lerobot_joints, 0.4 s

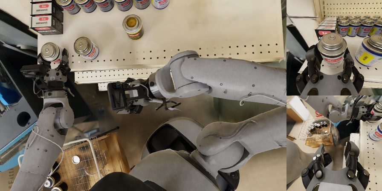R joints -60 38 94 -133 48 -24 26, 323 -115 127, 42 79 -46, 85 -51 -11, 67. L joints 145 78 -134 -82 -41 7 30, 639 -62 52, 77 -64 -4, -64 -77 0, 67. Camera 204 -217 715, 13 5 -99, -70 -70 -13
{"right_j1.pos": -60.4, "right_j2.pos": 37.5, "right_j3.pos": 93.5, "right_j4.pos": -132.8, "right_j5.pos": 47.9, "right_j6.pos": -23.5, "right_j7.pos": 25.9, "right_grip.pos": 55, "left_j1.pos": 144.5, "left_j2.pos": 77.8, "left_j3.pos": -134.2, "left_j4.pos": -81.9, "left_j5.pos": -40.7, "left_j6.pos": 6.9, "left_j7.pos": 30.4, "left_grip.pos": 55}

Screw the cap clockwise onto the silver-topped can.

{"right_j1.pos": -58.5, "right_j2.pos": 35.5, "right_j3.pos": 91.6, "right_j4.pos": -133.8, "right_j5.pos": 45.3, "right_j6.pos": -24.8, "right_j7.pos": 24.8, "right_grip.pos": 56, "left_j1.pos": 146.3, "left_j2.pos": 78.9, "left_j3.pos": -134.1, "left_j4.pos": -79.4, "left_j5.pos": -40.5, "left_j6.pos": 6.1, "left_j7.pos": 30.5, "left_grip.pos": 22}
